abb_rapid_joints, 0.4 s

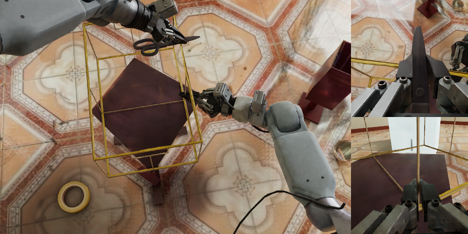R joints -28 70 -9 54 28 11 -60, 574 46 319, 21 96 -17, 98 -21 1, 5. L joints 130 64 -67 -65 -100 11 42, 663 60 464, 24 -64 -73, -90 -43 8, 16. Camera 127 4 1186, 39 6 -92, 14 -99 0
T_ROB_R: MoveAbsJ [-28.3,69.9,-8.6,54.4,27.8,10.6,-60.2], vmax, fine, tool0;
T_ROB_R: g_MoveTo 5.3;
T_ROB_L: MoveAbsJ [130.4,64.0,-66.7,-65.4,-100.4,11.3,42.1], vmax, fine, tool0;
T_ROB_L: g_MoveTo 16.0;

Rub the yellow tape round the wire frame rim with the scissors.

T_ROB_R: MoveAbsJ [-28.4,69.8,-8.9,54.2,27.4,10.0,-60.1], vmax, fine, tool0;
T_ROB_R: g_MoveTo 0.0;
T_ROB_L: MoveAbsJ [128.6,62.9,-66.1,-70.5,-98.7,10.2,42.3], vmax, fine, tool0;
T_ROB_L: g_MoveTo 0.0;
